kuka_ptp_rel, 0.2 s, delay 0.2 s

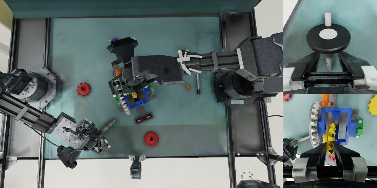R joints 4 20 -21 0 84 74, -40 13 213, -1 12 -99, 35 -93 -12, 13. L joints -36 13 22 2 54 101, -215 166 49, 1 0 -100, 75 66 0, 38. Camera -161 -10 797, 16 -2 -99, -2 -100 2

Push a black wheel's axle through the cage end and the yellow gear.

R: GRIP(0.0)
L: PTP_REL {A1 0.01, A2 0.60, A3 0.40, A4 0.15, A5 -1.23, A6 -0.20}
L: GRIP(39.0)
